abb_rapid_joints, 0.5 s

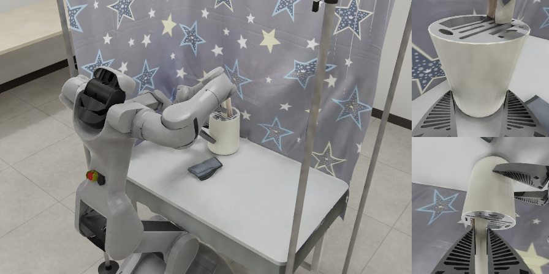R joints 29 6 -130 -82 -40 -16 57, 692 113 243, 82 3 -57, -12 98 -12, 25. L joints 44 29 19 -64 -7 22 -47, 693 175 81, 55 -56 -62, -71 -70 0, 112. Camera -765 -996 1345, 63 53 -56, 64 -77 0
T_ROB_R: MoveAbsJ [28.7,5.6,-130.2,-81.8,-40.0,-16.2,57.5], vmax, fine, tool0;
T_ROB_R: g_MoveTo 24.6;
T_ROB_L: MoveAbsJ [43.7,28.8,18.8,-63.6,-6.8,22.1,-46.8], vmax, fine, tool0;
T_ROB_L: g_MoveTo 112.2;

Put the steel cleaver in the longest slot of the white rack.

T_ROB_R: MoveAbsJ [28.6,5.8,-130.2,-81.5,-40.2,-16.1,57.7], vmax, fine, tool0;
T_ROB_R: g_MoveTo 55.3;
T_ROB_L: g_MoveTo 120.0;
